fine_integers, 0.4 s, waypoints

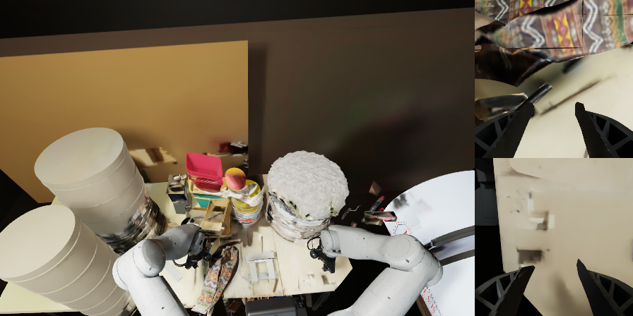R 340 -330 99, 0 0 -100, 100 -1 0, 50. L 403 248 115, 1 -1 -100, -83 56 -2, 48. Camera -63 68 1275, 70 -4 -71, -9 -100 -3
33982,-32952,9947,-22263,-22098,13,5026,40300,24828,11512,-14750,27651,-205,4750

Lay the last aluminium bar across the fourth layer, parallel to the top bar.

34003,-32945,9949,-22274,-22088,16,4972,41382,41125,6381,-11725,29067,-216,4846
